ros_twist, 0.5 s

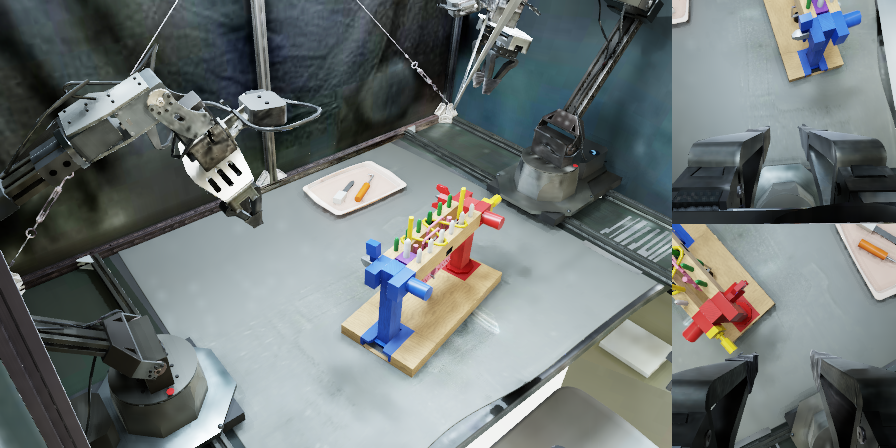R 34 -227 335, 8 33 -94, 86 -50 -10, 36. L -13 295 304, -4 -46 -89, -100 10 -1, 23. Camera -573 586 755, 63 -49 -60, -62 -79 0

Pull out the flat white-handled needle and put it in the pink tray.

right_twist: {linear: {x: -0.014, y: -0.025, z: 0.000}, angular: {x: 0.04, y: -0.05, z: 0.21}}
right_gripper: {position: 0.036}
left_twist: {linear: {x: 0.000, y: 0.000, z: 0.000}, angular: {x: 0.00, y: 0.00, z: 0.00}}
left_gripper: {position: 0.023}
